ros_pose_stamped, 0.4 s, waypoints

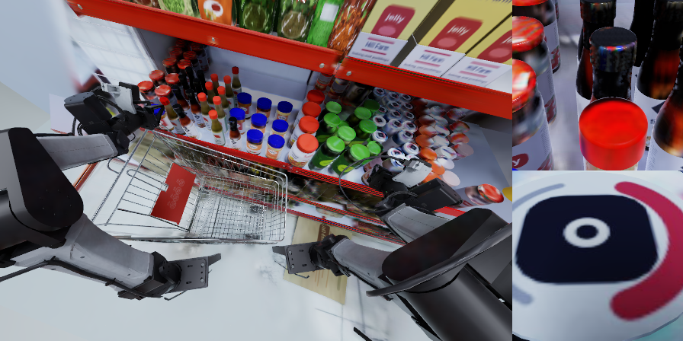R 234 -502 118, 79 -49 -36, -53 -85 -2, 57. L 535 289 169, 90 -38 -22, -40 -92 0, 53. Camera 57 1 555, 44 -10 -89, -12 -99 6
right_pose: {position: {x: 0.2337, y: -0.5022, z: 0.1175}, orientation: {x: 0.791, y: -0.235, z: 0.545, w: 0.147}}
right_gripper: {position: 0.0571}
left_pose: {position: {x: 0.5353, y: 0.2893, z: 0.1691}, orientation: {x: 0.765, y: -0.159, z: 0.612, w: 0.125}}
left_gripper: {position: 0.0525}

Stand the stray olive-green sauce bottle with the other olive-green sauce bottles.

right_pose: {position: {x: 0.2614, y: -0.5204, z: 0.0942}, orientation: {x: 0.782, y: -0.232, z: 0.555, w: 0.165}}
right_gripper: {position: 0.0162}
left_pose: {position: {x: 0.5678, y: 0.2696, z: 0.1354}, orientation: {x: 0.753, y: -0.148, z: 0.629, w: 0.124}}
left_gripper: {position: 0.0530}
